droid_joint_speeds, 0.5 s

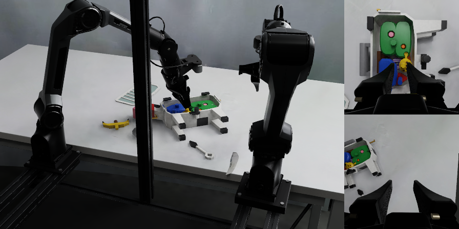R joints 15 62 -41 0 46 0, 247 -263 183, 47 6 -88, 13 -99 0, 44. L joints -44 108 -71 6 38 2, 292 -13 79, 22 -31 -92, -83 -55 -1, 25. Camera -943 -322 740, 84 24 -49, 27 -96 0

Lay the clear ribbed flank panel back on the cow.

[0.00, 0.00, 0.00, 0.00, 0.00, 0.00, 0.57, 0.28, 0.08, -0.18, 0.00, 0.18, -0.04, 0.66]
